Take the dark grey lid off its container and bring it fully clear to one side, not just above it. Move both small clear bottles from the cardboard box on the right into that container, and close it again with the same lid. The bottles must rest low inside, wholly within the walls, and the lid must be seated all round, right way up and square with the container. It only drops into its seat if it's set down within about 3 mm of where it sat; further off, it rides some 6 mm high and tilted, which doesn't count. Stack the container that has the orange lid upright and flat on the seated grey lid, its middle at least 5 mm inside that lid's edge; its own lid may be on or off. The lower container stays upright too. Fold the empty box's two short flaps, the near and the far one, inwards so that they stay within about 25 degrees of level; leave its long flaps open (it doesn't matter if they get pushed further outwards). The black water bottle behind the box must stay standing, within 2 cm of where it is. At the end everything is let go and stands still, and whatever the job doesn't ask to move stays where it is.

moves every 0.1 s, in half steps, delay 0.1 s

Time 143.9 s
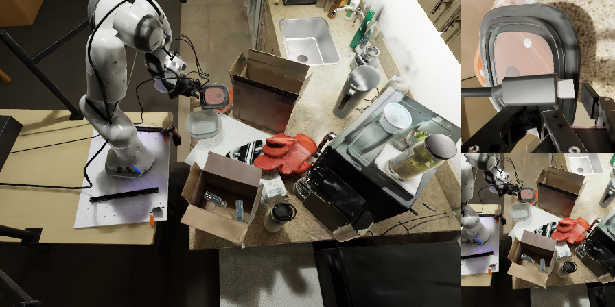C563 R459765474561579504421561495038e423613412

R505516509
R502512506
R501508507
R501506507
R501506507
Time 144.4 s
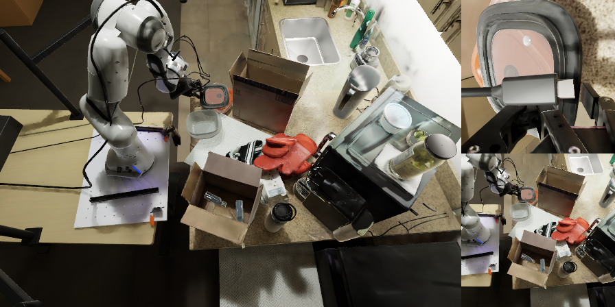C563 R459766474560580504420560495038e424613412

R502506506
R501506504
R501506504
R501506504
R488484504
R475462505
R473416501
R473372499498500501500
R485352476496500514500
R499348454496500527500
R520382422496502524500
